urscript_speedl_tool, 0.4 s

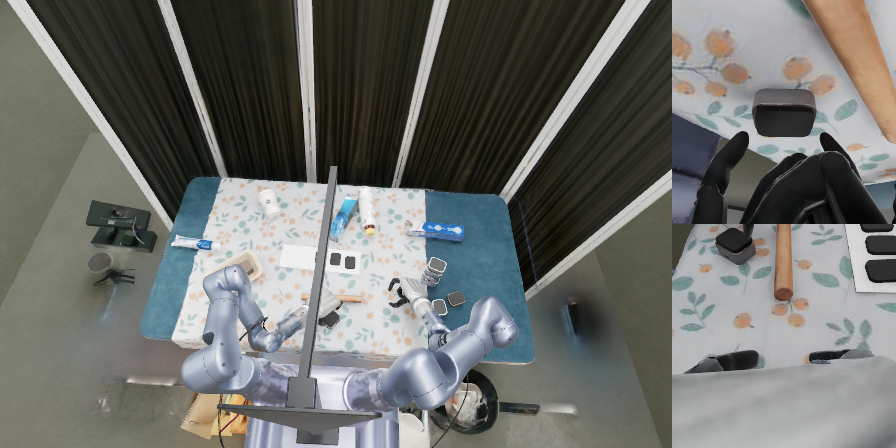R 210 1281 475, -76 64 0, 4 5 100, 44, tips -13 90 125, -25 126 141, -30 80 93, -38 85 71, -52 85 59. L -4 1282 405, 40 85 -34, 64 0 77, 59, tips 25 84 126, 41 134 138, 34 78 80, 43 82 63, 56 84 49. Camera 1329, 1 86 52, 100 -1 0

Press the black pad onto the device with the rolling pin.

speedl(in_tool([0.000, 0.000, 0.000, 0.00, 0.00, 0.00]), a=5) # right
rq_move(147) # right
set_thumb([0.000, 0.000, 0.000]) # right
set_index([0.000, 0.000, 0.000]) # right
set_middle([0.000, 0.000, 0.000]) # right
set_ring([0.000, 0.000, 0.000]) # right
set_little([0.000, 0.000, 0.000]) # right
speedl(in_tool([0.082, 0.008, -0.062, -0.37, -0.36, -0.46]), a=5) # left
rq_move(149) # left
set_thumb([-0.006, 0.012, -0.012]) # left
set_index([0.002, -0.017, -0.002]) # left
set_middle([0.000, 0.000, 0.000]) # left
set_ring([0.000, 0.000, 0.000]) # left
set_little([0.000, 0.000, 0.000]) # left
